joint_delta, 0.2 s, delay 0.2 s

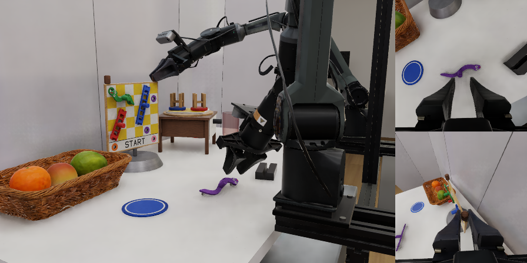R joints 18 122 -103 60 39 -77, 510 -2 252, 44 75 -49, 86 -50 0, 16. L joints -61 89 -11 -75 -26 47, 183 166 62, 55 -13 -83, -45 -88 -17, 32. Camera -123 877 282, 48 -86 -18, -87 -49 0

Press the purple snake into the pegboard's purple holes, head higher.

R500500500500500500484 L500501510500495500501
